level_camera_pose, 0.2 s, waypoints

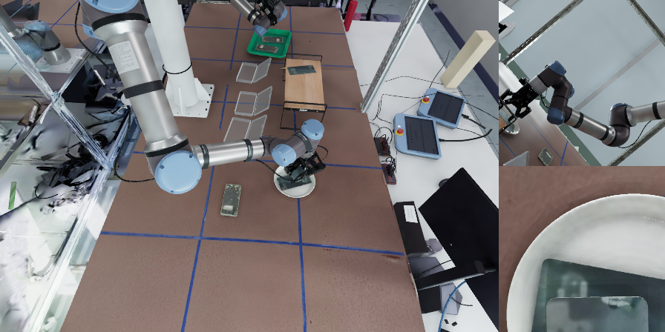R 219 953 621, -3 99 10, -90 2 -44, 68. L 94 640 1353, -7 0 -100, -64 -77 5, 88. Camera 991, 1 83 56, 100 -1 0
R555738405497599510410502456068 L524660588493500400436423505088

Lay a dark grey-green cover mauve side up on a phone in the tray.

R553721414498598520416509446051 L523660586493499400436423505088
